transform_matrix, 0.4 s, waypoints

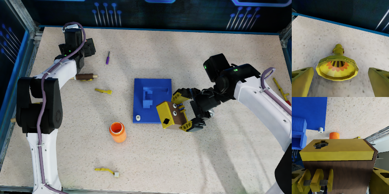R 291 -64 155, -23 73 -65, -95 -31 -1, 76. L 639 344 37, 77 25 -59, 31 -95 1, 82. Camera 34 34 826, 43 1 -90, 4 -100 1
right matrix: 0.204 -0.951 -0.232 0.291 -0.614 -0.308 0.726 -0.064 -0.762 -0.005 -0.647 0.155; gripper: 0.076
left matrix: 0.564 0.310 0.765 0.639 0.189 -0.951 0.246 0.344 0.804 0.006 -0.595 0.037; gripper: 0.082

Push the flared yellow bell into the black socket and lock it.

right matrix: 0.202 -0.951 -0.233 0.290 -0.615 -0.309 0.726 -0.064 -0.762 -0.004 -0.647 0.155; gripper: 0.035
left matrix: 0.578 0.302 0.758 0.640 0.184 -0.953 0.240 0.349 0.795 0.001 -0.607 0.032; gripper: 0.083
